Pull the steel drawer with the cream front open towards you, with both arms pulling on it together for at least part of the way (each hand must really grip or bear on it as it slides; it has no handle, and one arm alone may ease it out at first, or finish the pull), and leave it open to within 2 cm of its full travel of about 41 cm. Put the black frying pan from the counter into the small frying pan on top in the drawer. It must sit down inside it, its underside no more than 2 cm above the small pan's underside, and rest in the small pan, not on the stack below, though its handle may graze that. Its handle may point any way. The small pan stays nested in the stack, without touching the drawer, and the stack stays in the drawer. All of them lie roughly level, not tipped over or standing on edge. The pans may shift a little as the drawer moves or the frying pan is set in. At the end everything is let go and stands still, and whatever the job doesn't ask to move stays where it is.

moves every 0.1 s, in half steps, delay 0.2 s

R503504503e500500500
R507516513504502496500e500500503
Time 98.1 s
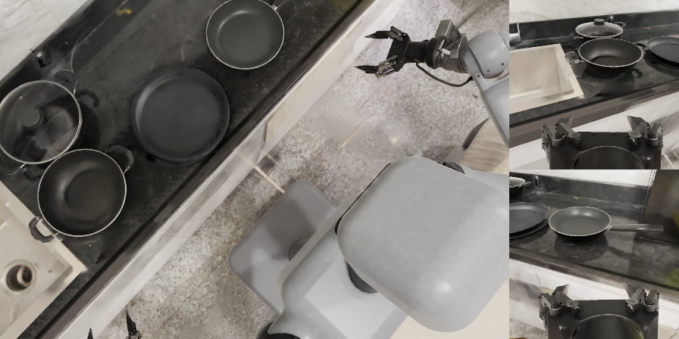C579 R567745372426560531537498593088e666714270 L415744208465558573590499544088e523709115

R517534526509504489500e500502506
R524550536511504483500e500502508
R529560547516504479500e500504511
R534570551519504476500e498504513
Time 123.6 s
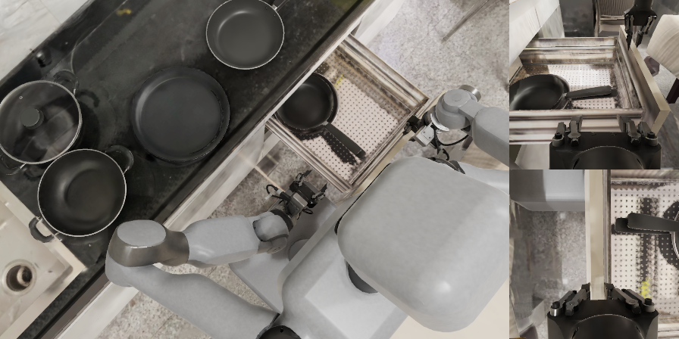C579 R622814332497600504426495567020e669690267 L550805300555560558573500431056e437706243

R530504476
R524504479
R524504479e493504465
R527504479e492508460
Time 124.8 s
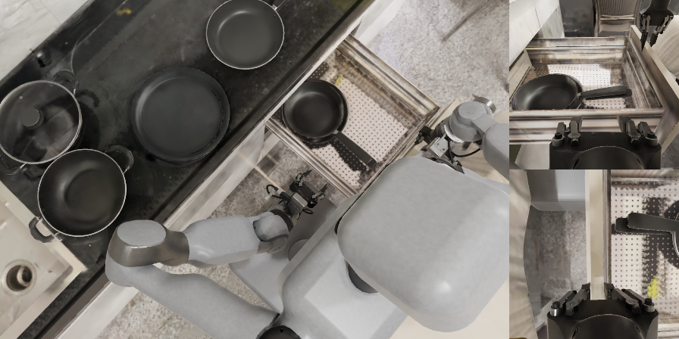C579 R630814324498600504426496567021e666691253 L550805300555560558573500431056e437706244

R503502497500502500505
hold
hold
hold
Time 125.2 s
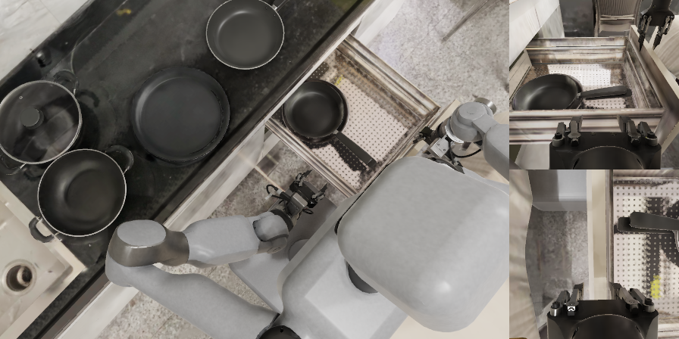C579 R631814324498600503426496568041e666691252 L550805300555560558573500431056e437706244

R501492501
R501486501
R500484500
R500490497
R500490497e496510484
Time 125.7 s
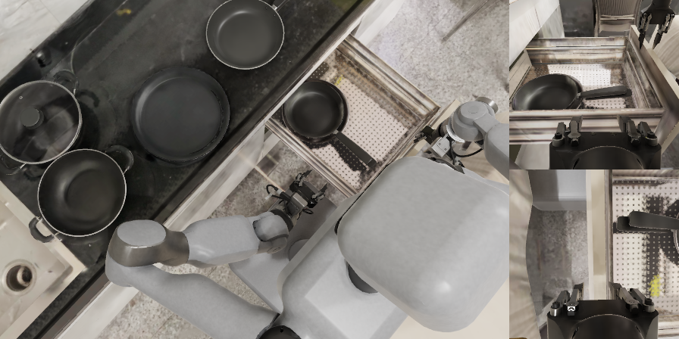C579 R631813324498600504427496568041e666690252 L550805300555560558573500431056e437706244

R499488499e494512483
R494488503
R496490501
R499490499
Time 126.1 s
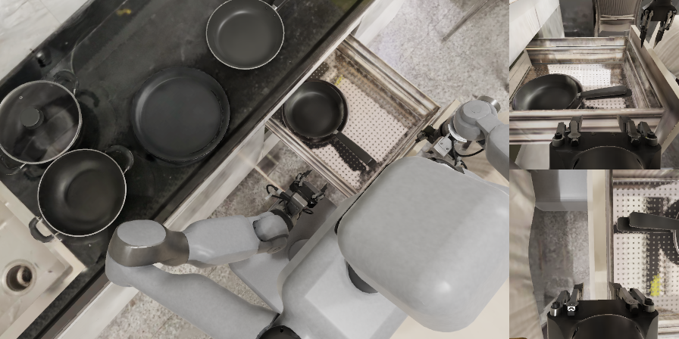C579 R631811324498600503427496568041e665691250 L550805300555560558573500431056e437706244

R500490497
R499490499e496508487
R499488499e494512486
R496488501
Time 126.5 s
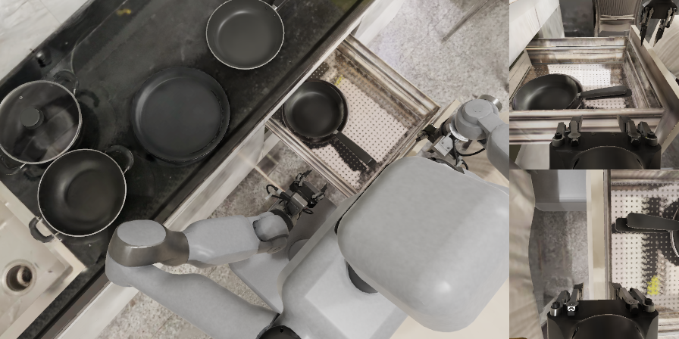C579 R631809324498600503427497568041e665690249 L550805300555560558573500431056e437706244

R496488501
R497490500
R499492499
R500494497
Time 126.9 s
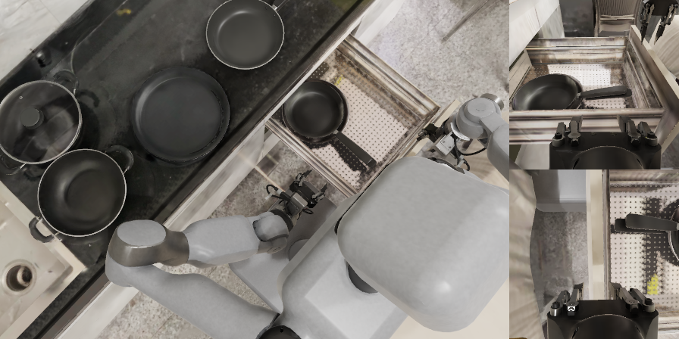C579 R631807324498600504427496568041e665691247 L550805300555560558573500431056e437706244

Re499508493
Re497510494
hold
hold
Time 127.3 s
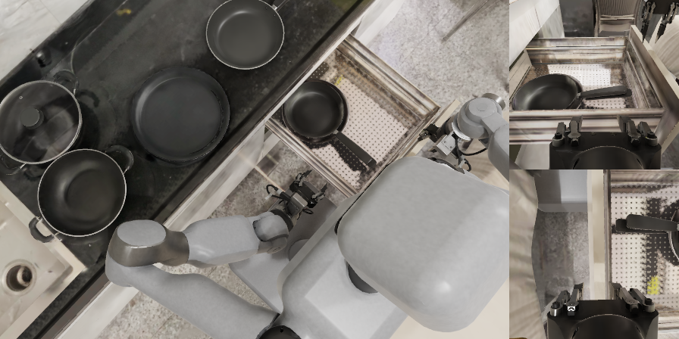C579 R631806323498600503427497568041e664691246 L550805300555560558573500431056e437706244

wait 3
R496492510e500500503
R484472532506500506500e501498507
R467442561513500510500e504494510
R454414579517500514500e504490516
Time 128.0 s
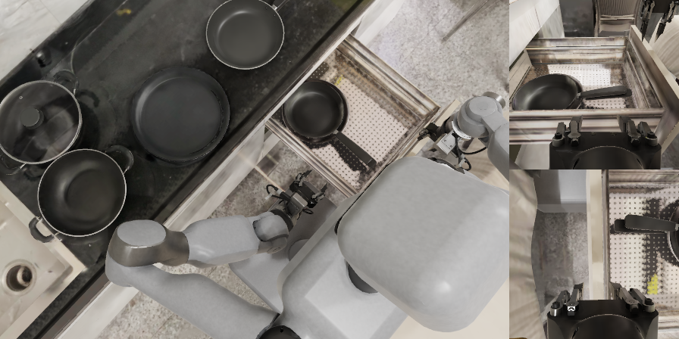C579 R630805325497600504427495568041e664692246 L550805300555560558573500431056e437706244

R438392591520498517500e507488521
R426376590520496520500e508488526
R413366580521492521500e508488526
R412364564520488520500e507488524
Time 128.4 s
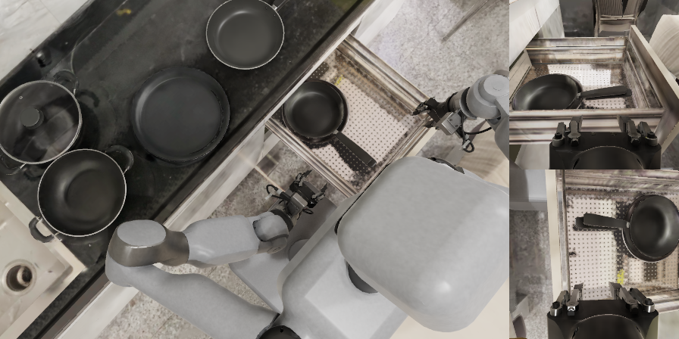C579 R618785341484598516429478566041e665690249 L550805300555560558573500431056e437706244

R413372546518486519500e505488523
R423390531515486516500e504490518
R439418515511488511500e504492516
R463452508507492507500e501494510
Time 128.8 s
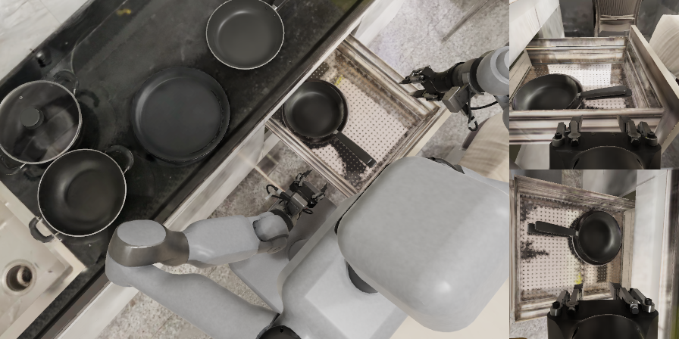C579 R599758353468591526429458557041e667688254 L550805300555560558573500431056e437706244

R487482501e501498504
R497496500
hold
hold
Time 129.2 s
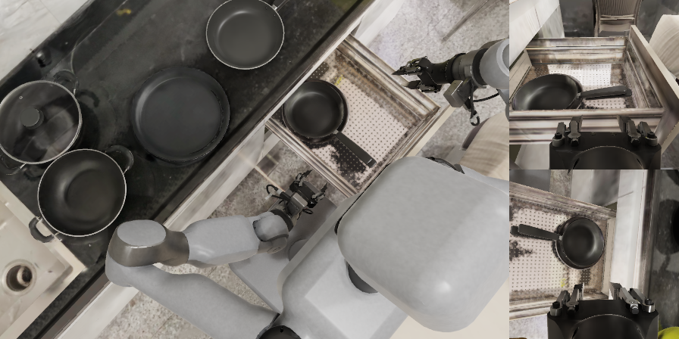C579 R593749355462588528428453551041e667687256 L550805300555560558573500431056e437706244

hold
R494502506e501502510
R481502521501492501500e508510534
R463504542506484503500e512522564
R443506562508478506500e512530592
R422506574510472507500e508534619
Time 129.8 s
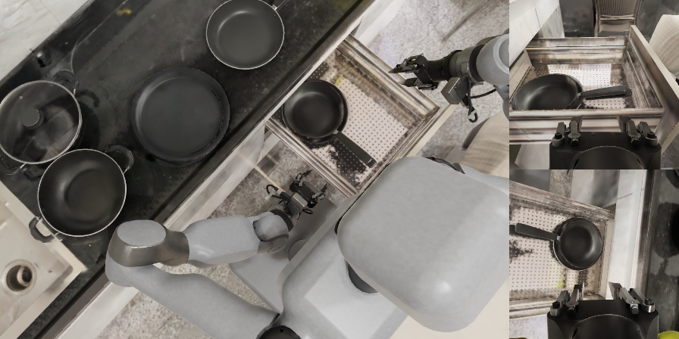C579 R590749358461588528426452548041e668689262 L550805300555560558573500431056e437706244

R405504583513468504500e496534639
R389498587516466504500e483530651
R376494582517464503500e468522655
R371490577517464500500e452512654
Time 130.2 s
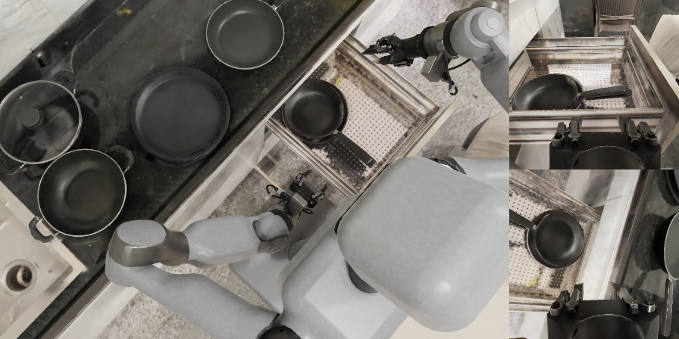C579 R572750373452584525420446526041e668695287 L550805300555560558573500431056e437706244

R368484568517464497500e439500647
R374480560518466496500e433490631
R386478550518472496500e433484608
R405480537517476494500e437482584
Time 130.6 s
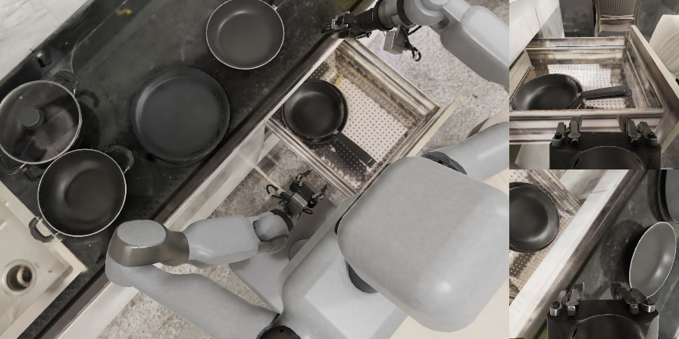C579 R544748388446581522416446496041e658697318 L550805300555560558573500431056e437706244

R429482525513482496500e450484560
R459488515509490497500e471490534
R487498510e489496511
R499502504
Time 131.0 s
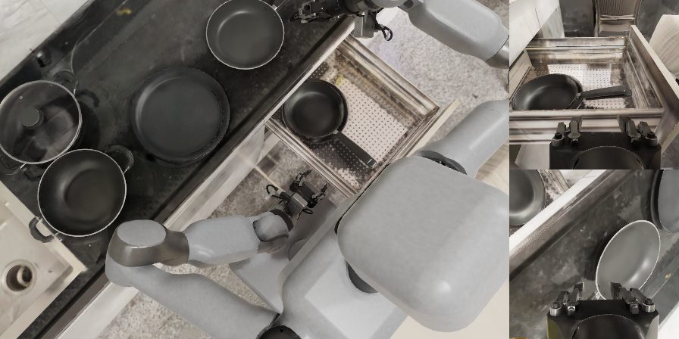C579 R526744394445581522417450477041e647693334 L550805300555560558573500431056e437706244

hold
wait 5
R493510501
R489520503499502501500
R487526501
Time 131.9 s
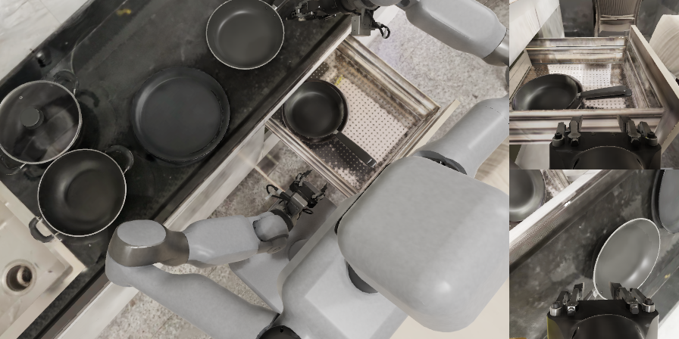C579 R525744395445580523417450475041e645693336 L550805300555560558573500431056e437706244

R493520501
R490520501499502499500
R489522506
R487522504
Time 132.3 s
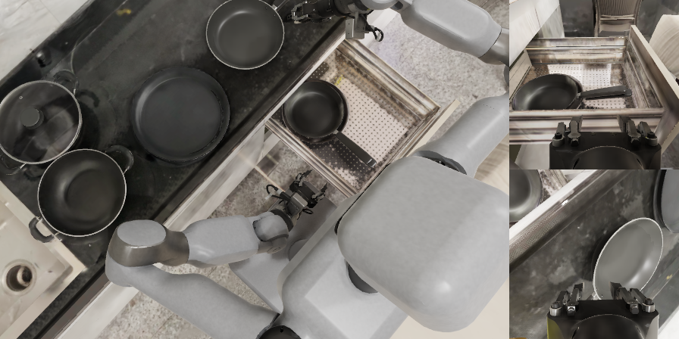C579 R522748395445580523417450476041e644692337 L550805300555560558573500431056e437706244

R490520504
R494516503
R494514503
R493514504
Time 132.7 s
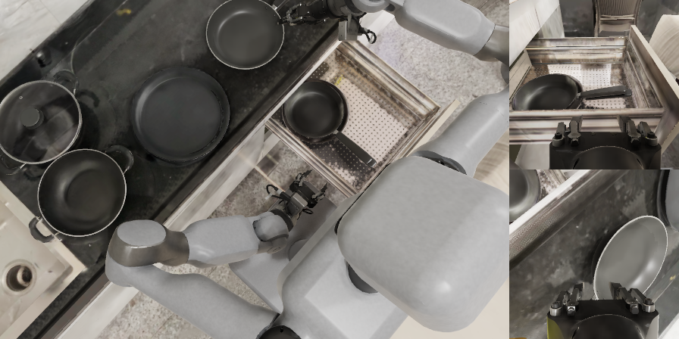C579 R520752396445581523417450477041e642691339 L550805300555560558573500431056e437706244

R491514503
R494514503
R494512503
R496512504
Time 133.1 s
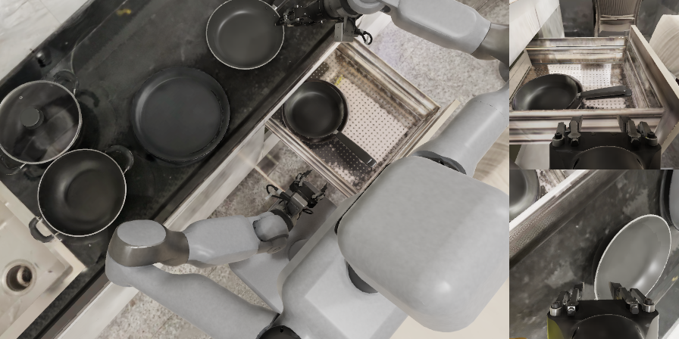C579 R518754397445581523417450477041e641691340 L550805300555560558573500431056e437706244

R496510504
R496510501
R496508501
R496508501
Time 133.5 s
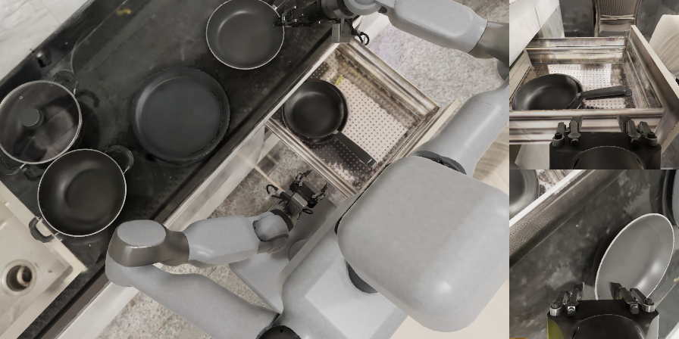C579 R517756397445581523417450477041e640691341 L550805300555560558573500431056e437706244

R496510504
R497508503
R499506501
R496508501
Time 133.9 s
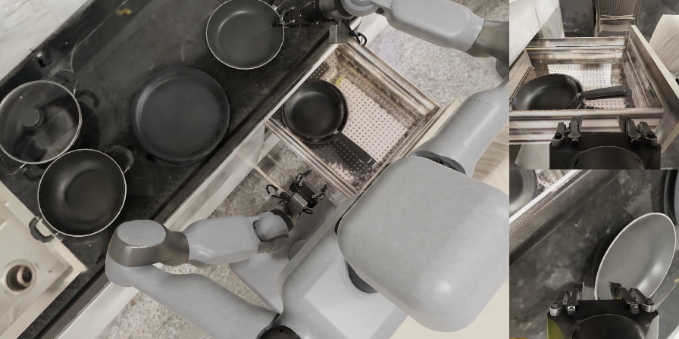C579 R516758397445581523417450477041e639690342 L550805300555560558573500431056e437706244

R496510501
R497510503
R496508504
R497506503500502500460
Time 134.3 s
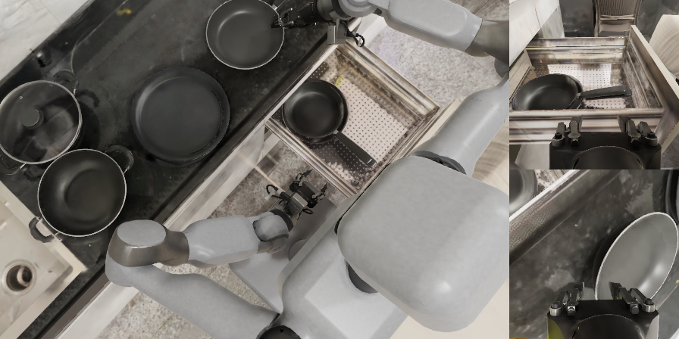C579 R515759398445581523417450477041e638690343 L550805300555560558573500431056e437706244

R500502500500502500460
R501502499500500500472
R501502499500500500492
R501502499500500500493
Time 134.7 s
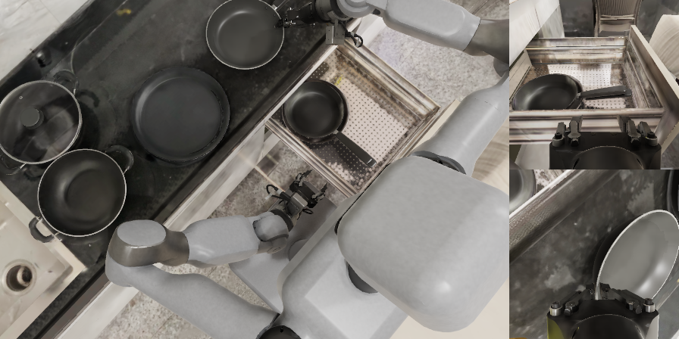C579 R515760398445581523416450477008e638690343 L550805300555560558573500431056e437706244

R501500499500500500493
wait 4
R500492500
R500484500
R499472501
R496464501
R493470501
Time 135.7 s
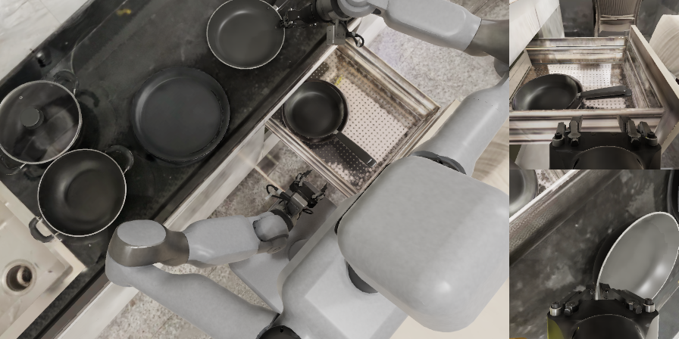C579 R516759398446581523416451478008e638690343 L550805300555560558573500431056e437706244

R493466499501504504493
R497462494500506503493
R494462494
R494464491501504504493
